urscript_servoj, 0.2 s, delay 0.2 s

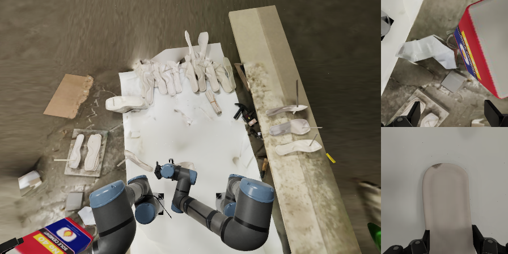R joints -15 -98 -131 -42 91 -25, 233 115 31, -1 -1 -100, 99 16 -1, 57. L joints 23 -86 -69 -115 90 -104, -40 693 497, -1 0 -100, -59 81 0, 87. Camera 286 -2 1215, 21 0 -98, 0 -100 0
servoj([-0.2651, -1.7047, -2.2910, -0.7270, 1.5815, -0.4332]) # right
rq_move(88) # right
servoj([0.3933, -1.5066, -1.2001, -2.0097, 1.5758, -1.8108]) # left
rq_move(1) # left

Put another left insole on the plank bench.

servoj([-0.2675, -1.6036, -2.2344, -0.8825, 1.5815, -0.4355]) # right
rq_move(203) # right
rq_move(0) # left
